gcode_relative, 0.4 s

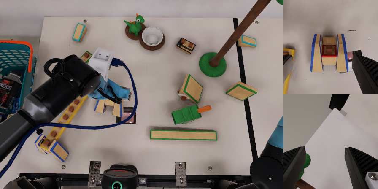R 280 -390 338, 82 -52 23, -14 -57 -81, 59. L 295 94 99, 17 -3 -98, -23 -97 -1, 93. Camera 117 -22 690, 28 1 -96, 1 -100 0

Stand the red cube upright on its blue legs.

T1 G91 G1 X0.0 Y0.0 Z0.0 A0.0 B0.0 C0.0 S60.4
T2 G91 G1 X2.4 Y-4.4 Z-5.9 A0.4 B0.7 C0.3 S93.8
